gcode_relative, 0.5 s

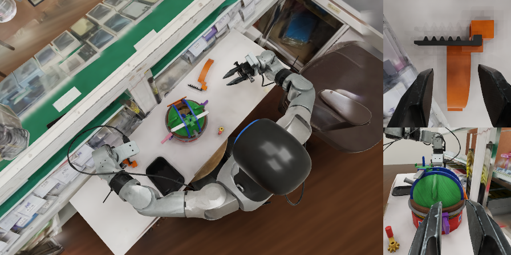R 263 -180 159, 22 97 5, 98 -22 1, 21. L 324 294 49, 1 -1 -100, -98 20 -2, 41. Camera 82 155 919, 18 -16 -97, -67 -74 0

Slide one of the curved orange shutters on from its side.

T1 G91 G1 X0.0 Y0.0 Z0.0 A0.0 B0.0 C0.0 S20.9
T2 G91 G1 X0.7 Y-0.9 Z-9.5
